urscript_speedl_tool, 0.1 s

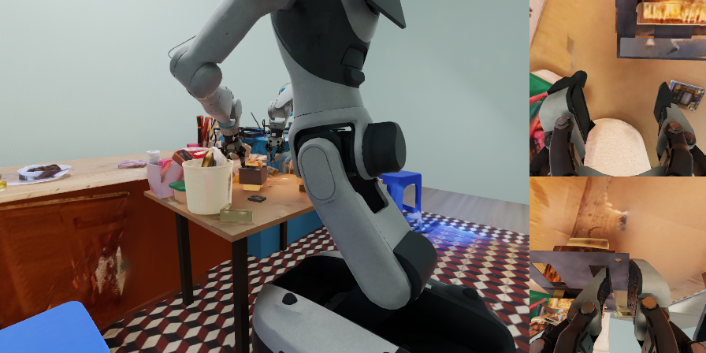R 40 231 1315, -13 97 -19, 94 6 -33, 16. L -125 222 1158, 7 94 33, 96 2 -27, 59. Camera 352, 0 23 97, 100 0 0

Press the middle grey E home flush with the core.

speedl(in_tool([-0.010, -0.036, 0.008, 0.02, -0.06, -0.06]), a=5) # right
rq_move(255) # right
speedl(in_tool([-0.010, 0.011, 0.025, -0.06, -0.05, 0.05]), a=5) # left
rq_move(129) # left
